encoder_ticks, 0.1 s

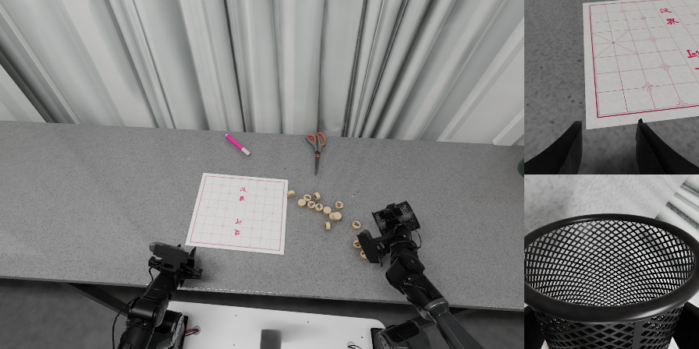R joints 23 54 -33 -63 41 -53, 283 -315 126, 81 -31 -50, 59 50 64, 84. L joints -8 18 -9 -1 24 3, 185 279 54, 85 -10 -52, -16 -98 -8, 37. Camera -116 43 905, 56 3 -82, 6 -100 0
2307,2664,1675,1327,2515,1444,84,1959,2256,1949,2035,2325,2086,37

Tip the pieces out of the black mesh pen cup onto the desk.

2271,2635,1671,1420,2400,1485,60,1927,2336,1888,2028,2344,2083,36
